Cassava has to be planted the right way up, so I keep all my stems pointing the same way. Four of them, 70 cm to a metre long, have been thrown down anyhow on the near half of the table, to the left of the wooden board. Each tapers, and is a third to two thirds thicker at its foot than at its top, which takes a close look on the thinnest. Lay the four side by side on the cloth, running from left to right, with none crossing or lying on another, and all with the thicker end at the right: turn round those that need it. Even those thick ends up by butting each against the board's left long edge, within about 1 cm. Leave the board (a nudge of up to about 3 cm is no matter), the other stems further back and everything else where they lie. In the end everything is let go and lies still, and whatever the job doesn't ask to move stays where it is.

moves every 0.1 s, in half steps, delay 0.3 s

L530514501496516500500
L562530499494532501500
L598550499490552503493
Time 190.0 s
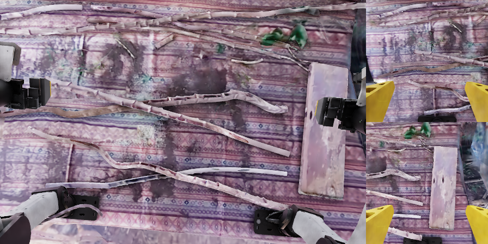C577 R592686299502589545600503491094 L408683313505587549599500490094

L617560498488564503493
L627564497488572505490
L633568498488578505493
L639570496487580507490
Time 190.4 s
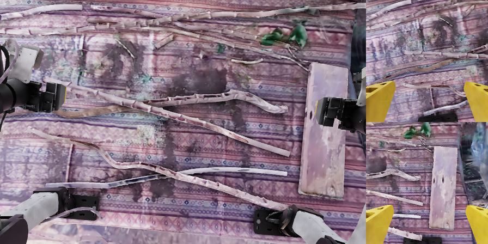C577 R592686299502589545600503491094 L421689313514590542595501468088

L639570494487580507493
L639570492489580507490
L637570492489580507492
L637570492491582509489
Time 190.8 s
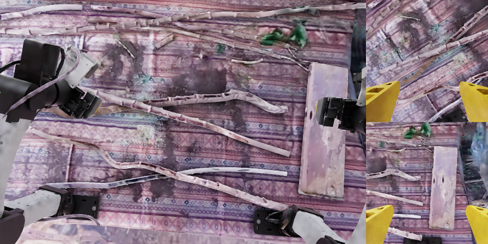C577 R592686299502589545600503491094 L444701314524593527573501432076

L639564496495582508493
L643556500499584506490
L643554500502584504492
L634562502502580504489
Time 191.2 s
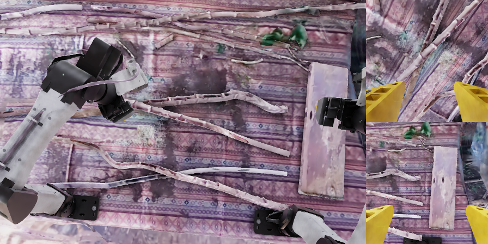C577 R592686299502589545600503491094 L466715313524597508538498408062

L624570501502574504493
L584574501502552500490
L548576502504532496493
L518560500502516496489
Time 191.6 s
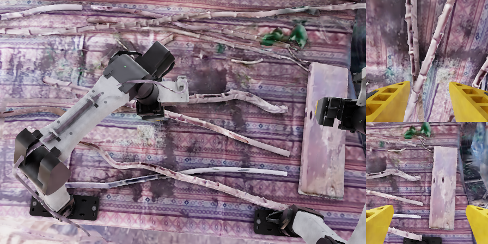C577 R592686299502589545600503491094 L488728313518598497498497400048

L501556492496510500492
L499538492496506502500
L499526492496504500500
L501516494
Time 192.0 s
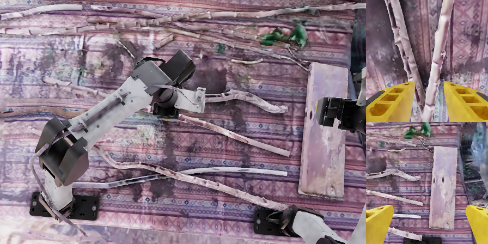C577 R592686299502589545600503491094 L494738313520598498486501401034

L501512494
L503508494
L503508494
L501506494
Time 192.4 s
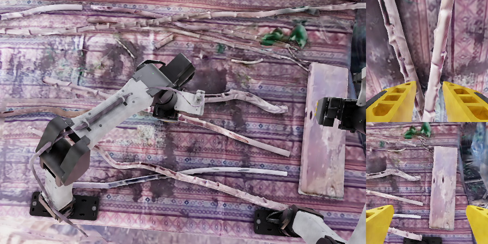C577 R592686299502589545600503491094 L494740313519598497485500401034

L503506494
L502504496
hold
hold
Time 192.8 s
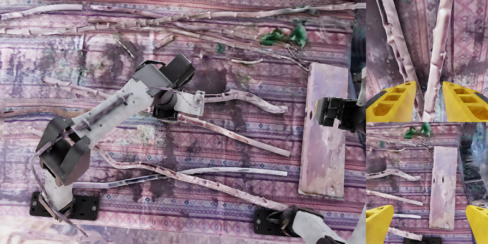C577 R592686299502589545600503491094 L494741312519598497484500401034

hold
hold
hold
hold
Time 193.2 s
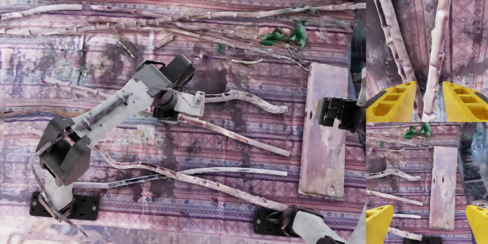C577 R592686299502589545600503491094 L494741312520598496484499401034

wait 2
L495512490500512502505
L490526481500524502505
L490544481498526502500
L493552487500520500500
L497544494500512498500
L497538494498508500500
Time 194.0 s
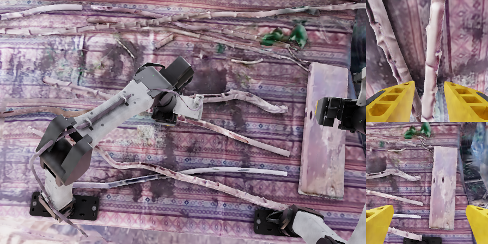C577 R592686299502589545600503491094 L493746310518598494477498403038

L498524496
L500518498
L500512498
L500508498
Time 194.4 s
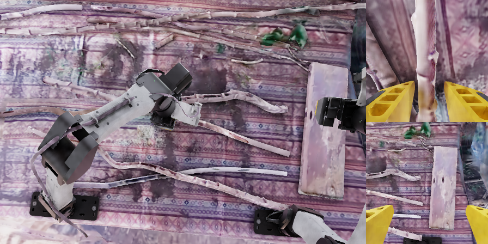C577 R592686299502589545600503491094 L492753310519598493471498404038

hold
hold
hold
hold
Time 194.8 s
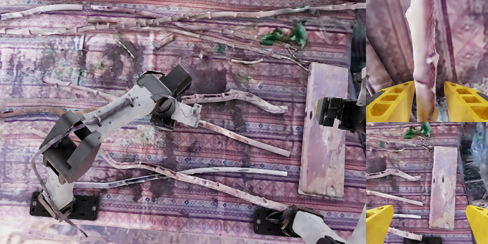C577 R592686299502589545600503491094 L492755309519598492471498404038

L500500500500500500462
L500500500500500500462
L498500498500500502483
L498500498500500502483
L498500500500498500483
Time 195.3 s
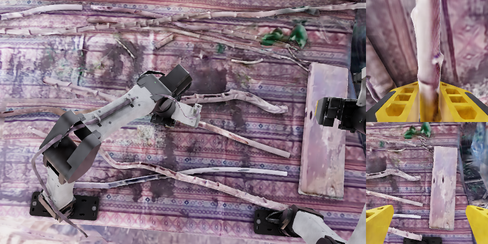C577 R592686299502589545600503491094 L493755310519598493471499404019

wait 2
L504468502502500498490
L509434509506500495490
L511402511507498491490
L518374522511498485490
L526352526514498475490
L528338527513500465490
L520366522509500465490
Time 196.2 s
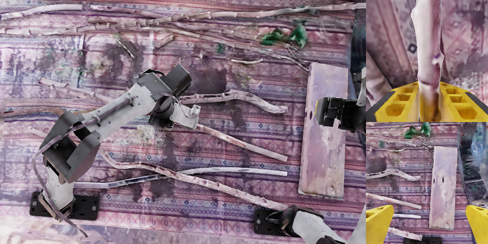C577 R592686299502589545600503491094 L490751307515598487471492405019

L513398517505498470490
L509430513504500478490
L511442513508500483490
L515444517511500485490
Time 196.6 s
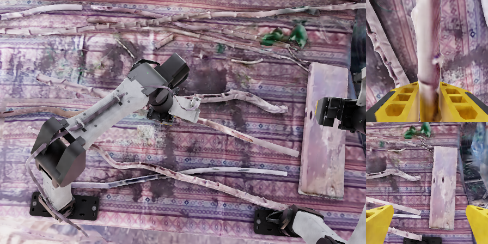C577 R592686299502589545600503491094 L492737308525596486471494404019

L513444517511500485490
L510444519513500487490
L510444519513500487490
L509450517511500489490
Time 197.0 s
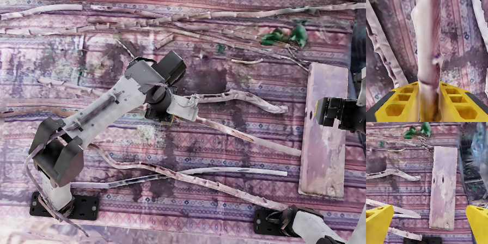C577 R592686299502589545600503491094 L492737307526595484471492405019

L505462510509500491490
L502482504505500494490
hold
L498506498
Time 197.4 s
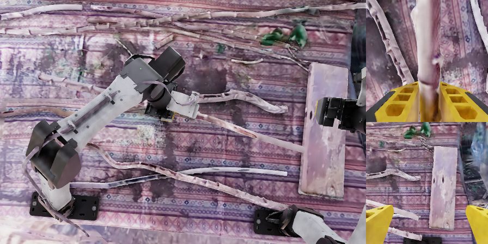C577 R592686299502589545600503491094 L493730309531594489471498404019

L498506500
L498506500
L498506500
L500506498
L500506498
L500506498
L500506498
L500506498
L500506498
L500506498
L500506498
L500506498
L500506498
L500506498
L507506509498490502490
L514506521498480502490
L525504538498464502490
L535502555500452502490
L544498574502436502490
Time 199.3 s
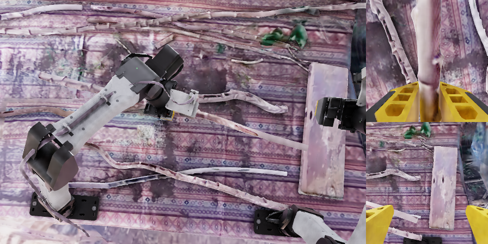C577 R592686299502589545600503491094 L493729310532594489473498404019

L547496582502426502490
L549498587502416502490
L547498586502408504490
L541498580502404504490
